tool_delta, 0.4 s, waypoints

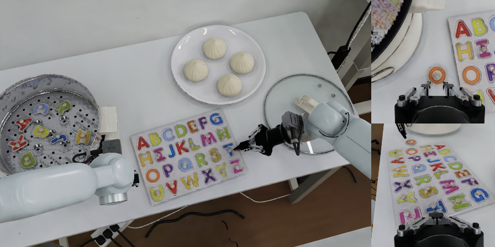R 153 1057 399, -72 70 -1, -2 -1 100, 0. L -171 1036 286, -4 98 20, 98 0 18, 25. Camera 1071, 0 91 42, 100 0 0

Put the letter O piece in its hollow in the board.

R497498501500499500500 L512499521500500500501
